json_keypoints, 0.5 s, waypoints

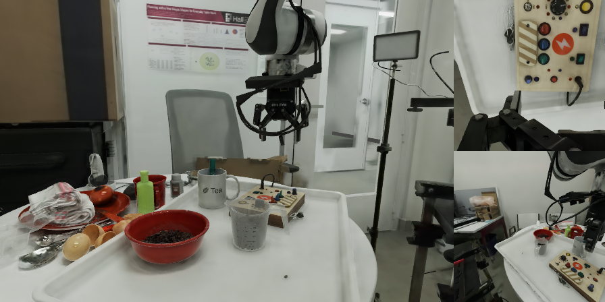R 515 -274 188, 0 0 -100, 100 -9 0, 84. Camera 341 487 307, 39 -90 -18, -92 -40 1
{"arm": {"points": [515.3, -274.0, 308.2, 463.2, -268.8, 188.4, 566.4, -278.6, 188.0]}}

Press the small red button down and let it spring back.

{"arm": {"points": [518.6, -275.3, 307.5, 466.9, -270.6, 187.5, 570.0, -280.3, 187.5]}}
